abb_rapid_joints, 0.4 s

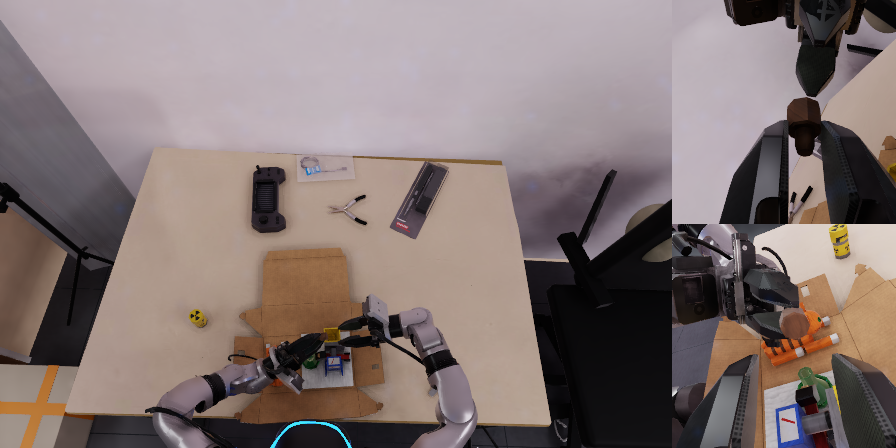R joints -82 -59 73 28 81 16 76, 304 -42 167, -15 95 -26, 93 4 -37, 35. L joints -67 62 -91 -3 2 -28 48, 294 14 153, 51 -83 24, -32 -44 -84, 16. Camera 67 -23 1098, 48 1 -87, 5 -100 2
T_ROB_R: MoveAbsJ [-82.1,-58.7,73.3,27.7,81.4,15.8,75.7], vmax, fine, tool0;
T_ROB_R: g_MoveTo 35.2;
T_ROB_L: MoveAbsJ [-66.7,61.6,-90.8,-2.7,2.1,-28.3,47.5], vmax, fine, tool0;
T_ROB_L: g_MoveTo 16.0;

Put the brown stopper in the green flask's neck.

T_ROB_R: MoveAbsJ [-82.0,-55.5,73.1,27.0,82.0,15.9,72.4], vmax, fine, tool0;
T_ROB_R: g_MoveTo 36.0;
T_ROB_L: MoveAbsJ [-66.8,61.6,-90.8,-2.7,2.1,-28.3,47.4], vmax, fine, tool0;
T_ROB_L: g_MoveTo 2.0;
